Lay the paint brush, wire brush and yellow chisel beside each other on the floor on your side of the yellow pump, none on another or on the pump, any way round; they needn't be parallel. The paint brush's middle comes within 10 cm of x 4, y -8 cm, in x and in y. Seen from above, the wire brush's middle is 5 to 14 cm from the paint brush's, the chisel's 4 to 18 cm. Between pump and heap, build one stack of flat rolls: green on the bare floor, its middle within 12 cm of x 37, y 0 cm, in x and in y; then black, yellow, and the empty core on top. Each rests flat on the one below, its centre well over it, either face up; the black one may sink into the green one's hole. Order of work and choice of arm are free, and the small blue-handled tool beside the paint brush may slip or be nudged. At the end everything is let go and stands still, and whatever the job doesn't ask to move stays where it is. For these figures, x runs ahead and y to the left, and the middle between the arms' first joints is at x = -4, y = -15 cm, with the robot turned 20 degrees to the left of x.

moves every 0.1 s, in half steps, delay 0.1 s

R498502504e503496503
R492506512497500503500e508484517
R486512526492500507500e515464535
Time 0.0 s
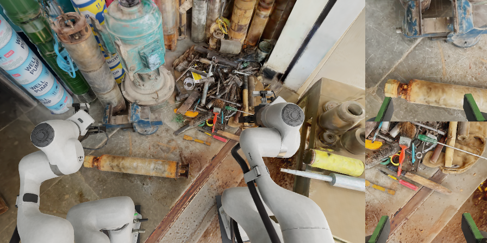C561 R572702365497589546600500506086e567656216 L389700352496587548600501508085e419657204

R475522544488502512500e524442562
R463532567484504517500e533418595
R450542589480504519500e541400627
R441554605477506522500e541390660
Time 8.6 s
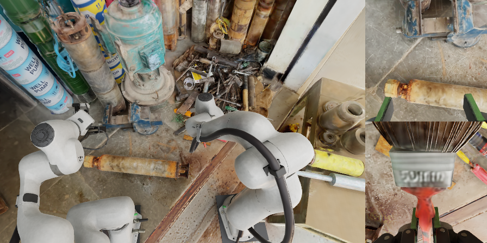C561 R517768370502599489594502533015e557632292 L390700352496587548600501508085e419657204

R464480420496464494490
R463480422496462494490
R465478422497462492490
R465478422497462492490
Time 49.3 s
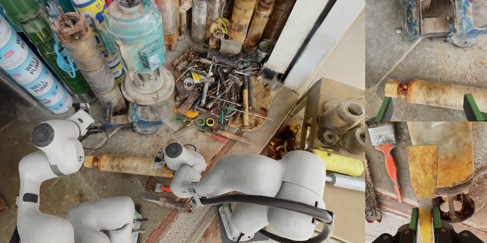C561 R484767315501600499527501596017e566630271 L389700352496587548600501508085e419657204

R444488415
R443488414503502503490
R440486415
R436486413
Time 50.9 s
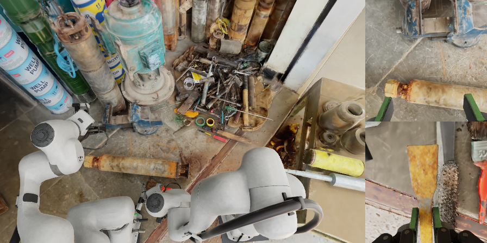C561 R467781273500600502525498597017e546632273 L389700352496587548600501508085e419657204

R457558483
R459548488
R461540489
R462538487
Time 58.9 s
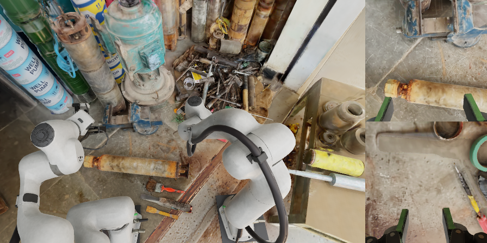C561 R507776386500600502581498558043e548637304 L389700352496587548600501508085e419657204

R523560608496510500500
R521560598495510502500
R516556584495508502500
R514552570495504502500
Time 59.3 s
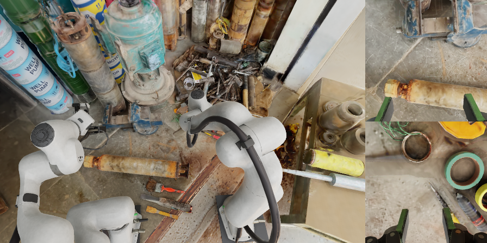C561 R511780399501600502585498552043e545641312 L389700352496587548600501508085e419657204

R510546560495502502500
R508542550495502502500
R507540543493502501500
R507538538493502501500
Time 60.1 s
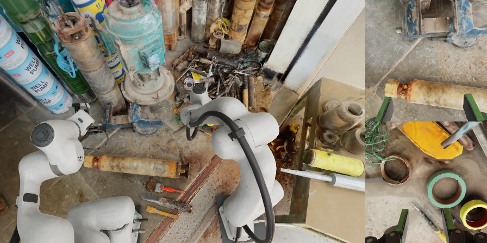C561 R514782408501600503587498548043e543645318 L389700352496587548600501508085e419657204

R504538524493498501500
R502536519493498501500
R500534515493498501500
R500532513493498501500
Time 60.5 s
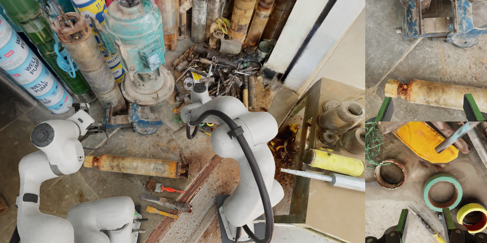C561 R514783409501600503588498548043e543646320 L389700352496587548600501508085e419657204

R500532513493498501500
R502530514495498502500
R502526510
R502518505
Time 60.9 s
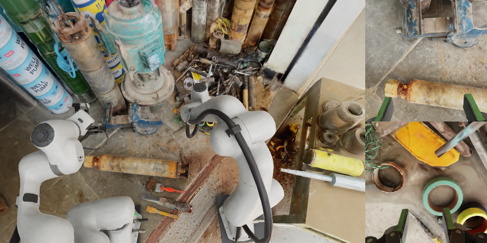C561 R515786411501600501587499549043e542648322 L389700352496587548600501508085e419657204

R498508499
R495498497
R495492496
R498492495
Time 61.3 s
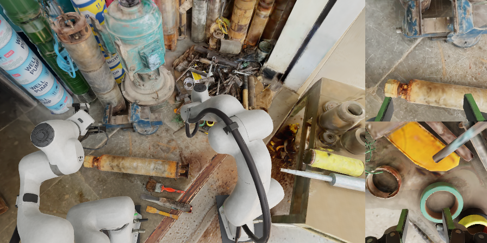C561 R514788411500600500587500549043e541649324 L389700352496587548600501508085e419657204

R501492494
R503492495
R503492495
R503492495
R503492495
R501494494
R502496492
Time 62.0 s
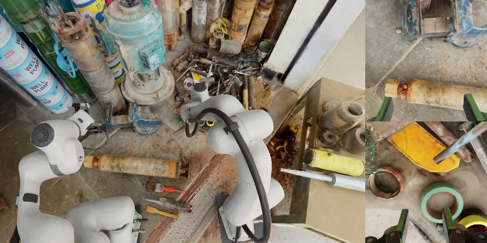C561 R514787412500600500587500549043e542649324 L389700352496587548600501508085e419657204

R502498492
R503500493
R503500495
hold
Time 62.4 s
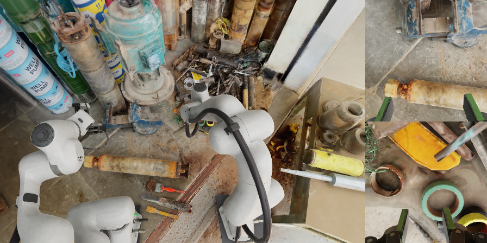C561 R514787411500600500587500549043e542649323 L389700352496587548600501508085e419657204

hold
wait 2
R497516503
R497528503
R496534505
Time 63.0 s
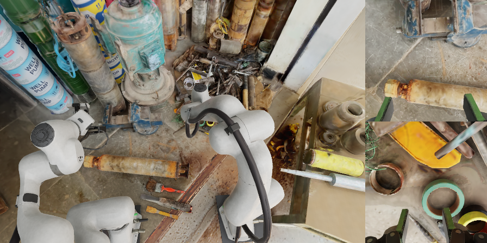C561 R514787410500600499587500549043e542648323 L389700352496587548600501508085e419657204

R495540506
R495544511
R496546514
R495546515
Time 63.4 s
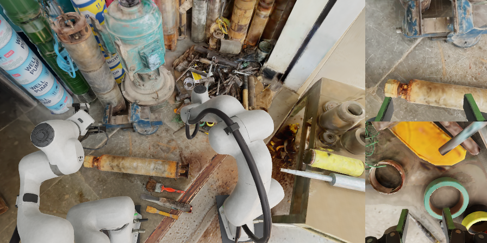C561 R514790409500600499587500549043e541649323 L389700352496587548600501508085e419657204

R497542516
R495540515
R495540515
R495534515
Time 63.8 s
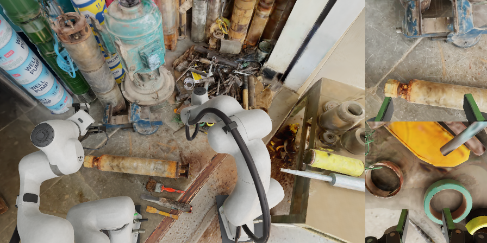C561 R514793408500600499587500549043e541650325 L389700352496587548600501508085e419657204

R495530515
R497526516
R496522518
R496522518
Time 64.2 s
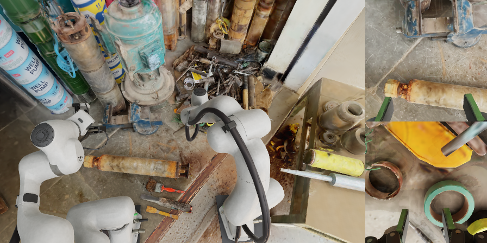C561 R514794409500600499587500549043e540651326 L389700352496587548600501508085e419657204

R495520515
R496516514
R495510511
R496502509
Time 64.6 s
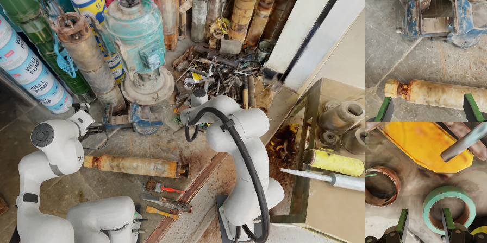C561 R514797410500600500587500549043e540653327 L389700352496587548600501508085e419657204

R497498505
R499496502
R501496498
R502496496
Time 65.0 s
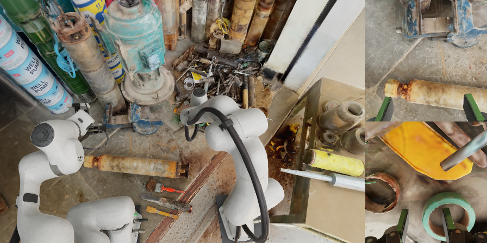C561 R514797411500600501587500549043e539653328 L389700352496587548600501508085e419657204

R503496495
R503498495
R503498495
R503498495
R503498495
R501498494
R501498494498500499460
R501496494498500499460
R502496496500500500460
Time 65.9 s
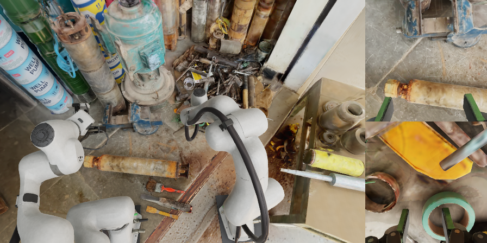C561 R514797411500600500587500549027e539653328 L389700352496587548600501508085e419657204

R501496498500500500474
R501496498500500500488
R501496498500500500489
R501496498500500500489
R501496498500500500489
R501496498
R501496498
R501496498
hold
R499466497
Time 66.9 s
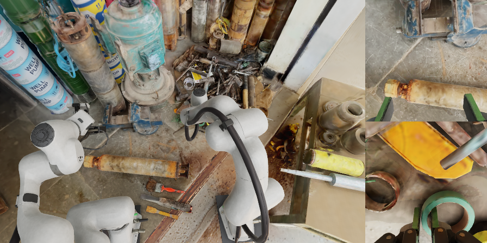C561 R514797411500600500587500549011e540653327 L389700352496587548600501508085e419657204

R498434495
R480426476
R463430456
R453448443
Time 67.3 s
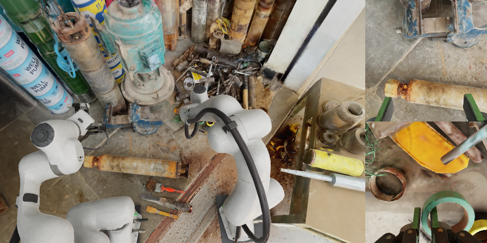C561 R512788409499600499587501549011e541649323 L389700352496587548600501508085e419657204

R444472430
R439490428
R439500428
R439506432
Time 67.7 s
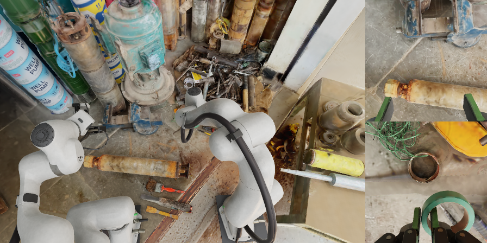C561 R502784398498600498587503550011e540645316 L389700352496587548600501508085e419657204

R439510437506502496490
R444510444506502496490
R462508463508502497490
R478520481508502497490
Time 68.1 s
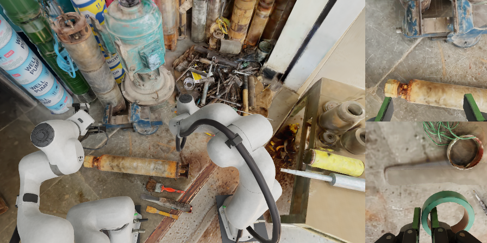C561 R493785387499600497587503549011e538644313 L389700352496587548600501508085e419657204

R490532498508502497490
R496540505508502497490
R496544509506502496490
R491546511506502496490
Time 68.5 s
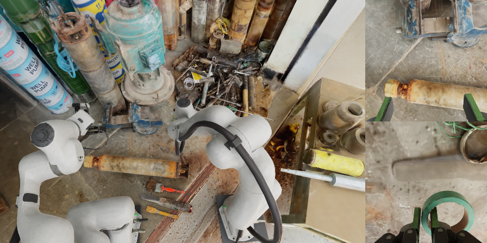C561 R492788385499600497587502549011e537644313 L389700352496587548600501508085e419657204

R488546512506502496490
R487544514506502496490
R488542516505500498490
R488540516507500499490
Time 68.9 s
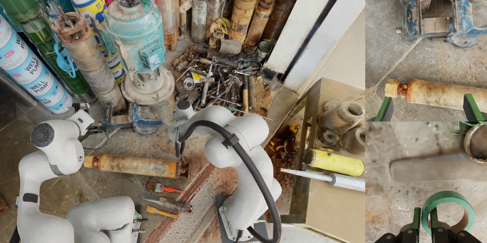C561 R492791384499600497587502549011e536645314 L389700352496587548600501508085e419657204

R489540519507502499490
R490536517505502498490
R490532517
R490526517
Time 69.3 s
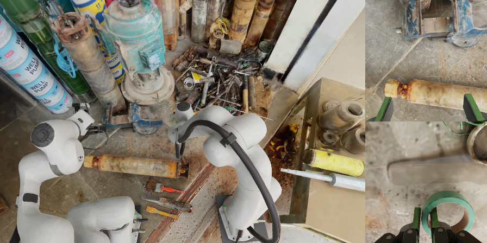C561 R492793384499600497587502550011e535646315 L389700352496587548600501508085e419657204

R489522519505502498490
R486522520507502499490
R486522520507502499518
R490520517505500498518
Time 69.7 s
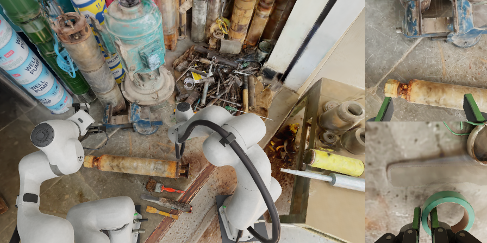C561 R492794385499600499587501549011e534647316 L389700352496587548600501508085e419657204

R492516512503500497518
R493510510501500498509
R497502507
R500498504
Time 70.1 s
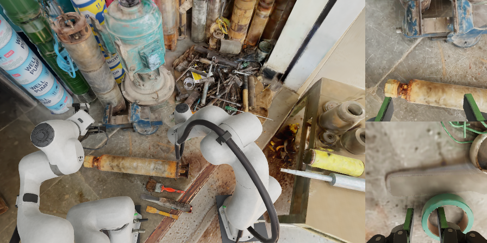C561 R490797386500600500587500549029e533648317 L389700352496587548600501508085e419657204

R503496499
R505496498
R506496496
R506496496
R506496496
R506496496
R504496495
R504496495
R503496495
R502496496
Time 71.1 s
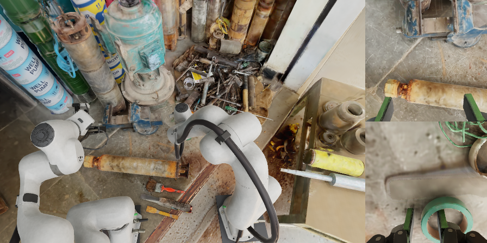C561 R491797387500600500587500549029e533649318 L389700352496587548600501508085e419657204

R502496496
R502496496
R501494498
R501494498
R501494498
R501496498
R502498496
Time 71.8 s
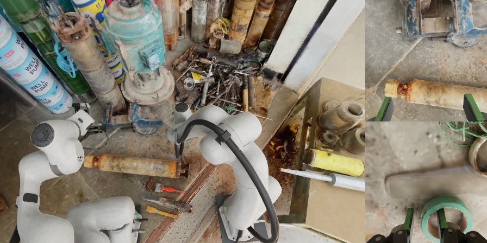C561 R491796387500600500587500549029e533649318 L389700352496587548600501508085e419657204

hold
hold
hold
hold
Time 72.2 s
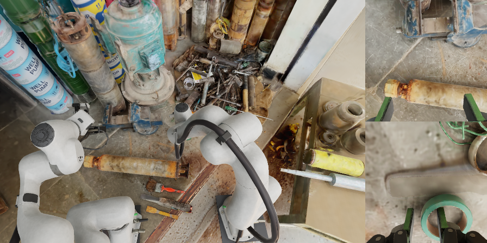C561 R491796386500600499587500549029e533648317 L389700352496587548600501508085e419657204

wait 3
R500484500
R500466500
R517440506500504500500
R534420511500508500500
R560436523500514500500
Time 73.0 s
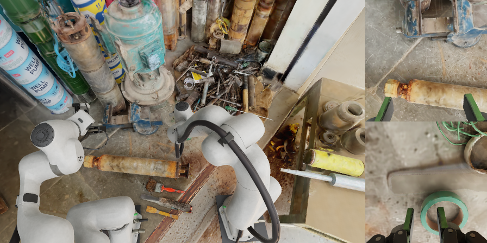C561 R492791387500600500588500548029e535646315 L389700352496587548600501508085e419657204

R575458532500518500500
R584484538500520500500
R586502544497522501500
R584508547497522501500
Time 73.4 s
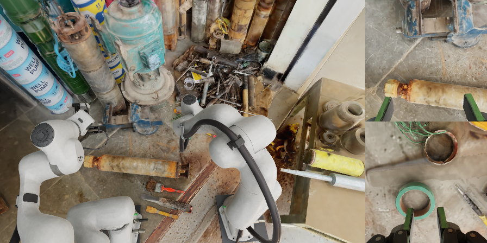C561 R504784393501600501592499540029e541642312 L389700352496587548600501508085e419657204

R580508550497522501500
R578510551497522503500
R571510552497520503500
R561510550498518504500
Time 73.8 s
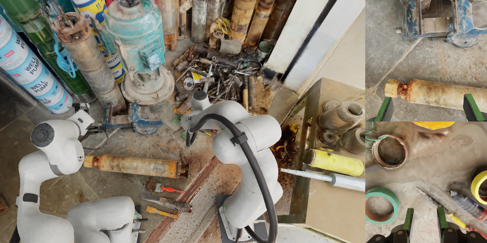C561 R518784399502600501596498529029e544642314 L389700352496587548600501508085e419657204

R544512547498514504500
R533514544497512505500
R525516540496510505500
R519518540496508505500
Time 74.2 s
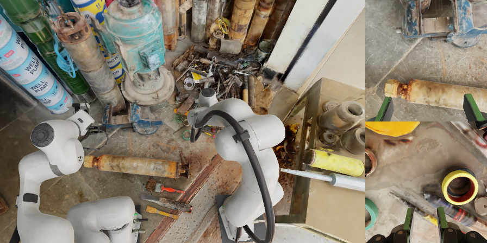C561 R526783402502600502597498523029e546642315 L389700352496587548600501508085e419657204

R517520539497508503500
R512522536497506503500
R511522534497506503500
R509522533497506503500
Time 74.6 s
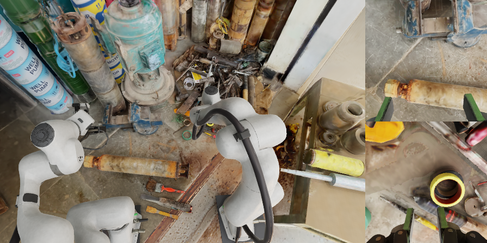C561 R530783405502600501598498519029e547643316 L389700352496587548600501508085e419657204

R509522533497506503500
R507522532498506504500
R504522530497504505500
R500522529
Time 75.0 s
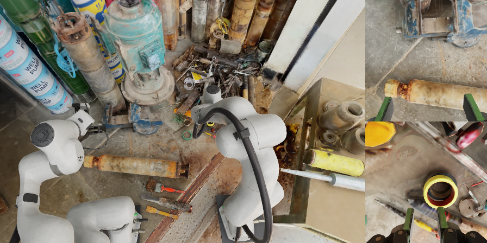C561 R532783406502600501599498517029e547643317 L389700352496587548600501508085e419657204

R496522527
R495522526
R494522523
R494522523
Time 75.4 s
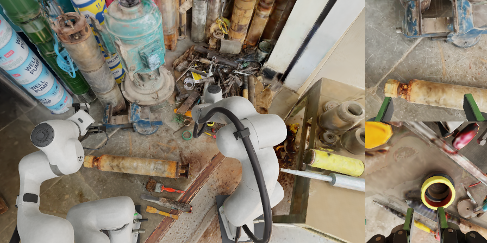C561 R532783407501600501599499517029e547643317 L389700352496587548600501508085e419657204

R494520522
R495516515
R494510508
R497502503
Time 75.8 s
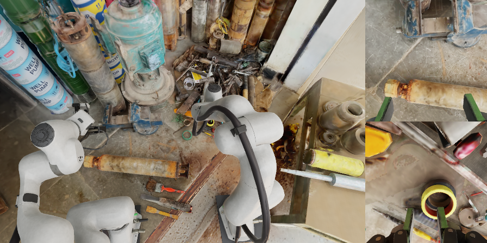C561 R532786410500600500599500516029e546645320 L389700352496587548600501508085e419657204

R496496498
R500492496
R501492494
R501494494
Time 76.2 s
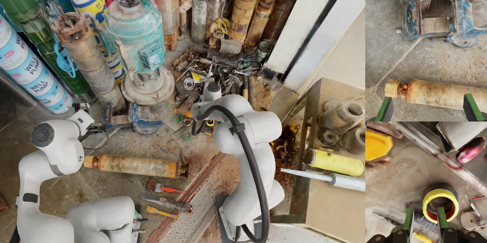C561 R531787410500600500599500517029e546646321 L389700352496587548600501508085e419657204

R501494494
R501494494
R501494494
R501494494
R501494494
R504506500
R506520505
R506534505
R505542504
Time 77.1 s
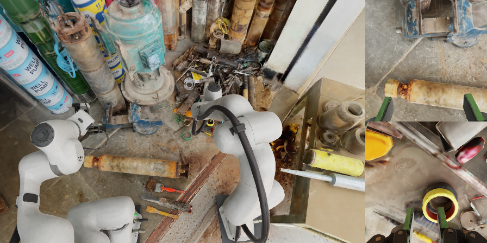C561 R532786410499600500599501516029e546646321 L389700352496587548600501508085e419657204

R503546508
R502548510
R500548513
R500546513
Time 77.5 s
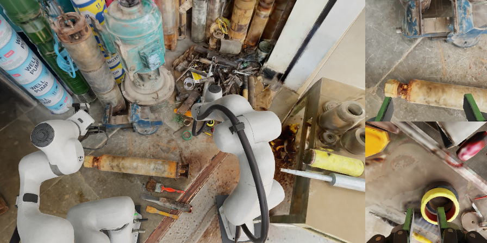C561 R532790409499600498599501516029e546647323 L389700352496587548600501508085e419657204

R500544515
R500542515
R500542513
R502536514
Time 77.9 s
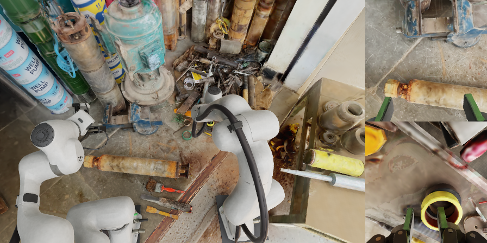C561 R532793408499600498599501516029e545648324 L389700352496587548600501508085e419657204

R501532516
R501528516
R500524515
R500524515
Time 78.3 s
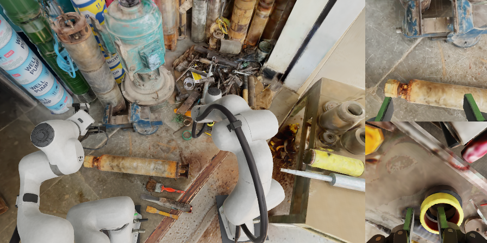C561 R532794408499600498599501516029e545649325 L389700352496587548600501508085e419657204

R500524515
R500522513
R499518511
R499516506
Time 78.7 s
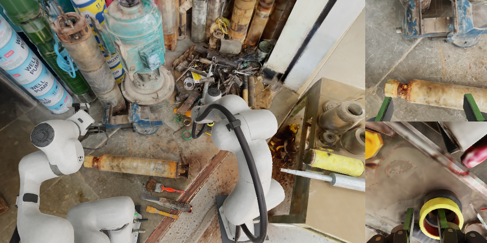C561 R532796410499600500599501516029e544650326 L389700352496587548600501508085e419657204

R497508505
R497498505
R499492506
R499488502
